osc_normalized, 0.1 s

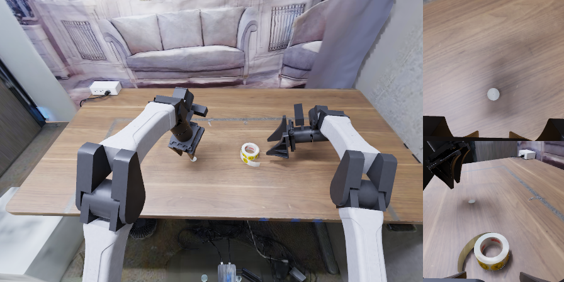R 551 -178 55, 19 93 -32, 97 -23 -9, 74. L 487 131 78, 34 -15 -93, -39 -92 0, 42. Camera 25 28 638, 69 2 -72, 1 -100 -1

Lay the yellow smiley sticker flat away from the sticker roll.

done
